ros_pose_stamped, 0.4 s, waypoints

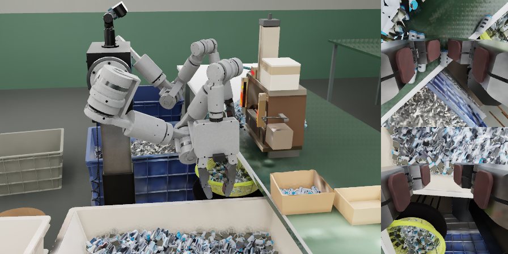R 370 -447 18, 3 -2 -100, -100 -2 -3, 54. L 569 208 8, 20 -18 -96, -67 -74 -1, 17. Camera 84 -1769 769, 13 93 -34, 99 -14 0
right_pose: {position: {x: 0.3701, y: -0.4474, z: 0.0184}, orientation: {x: -0.713, y: 0.701, z: -0.018, w: 0.003}}
right_gripper: {position: 0.0537}
left_pose: {position: {x: 0.5687, y: 0.2085, z: 0.0079}, orientation: {x: 0.924, y: -0.357, z: 0.128, w: 0.046}}
left_gripper: {position: 0.0172}

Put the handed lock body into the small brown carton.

right_pose: {position: {x: 0.3700, y: -0.4474, z: 0.0184}, orientation: {x: -0.713, y: 0.701, z: -0.018, w: 0.003}}
right_gripper: {position: 0.0524}
left_pose: {position: {x: 0.5646, y: 0.2131, z: 0.0312}, orientation: {x: 0.925, y: -0.357, z: 0.124, w: 0.045}}
left_gripper: {position: 0.0169}
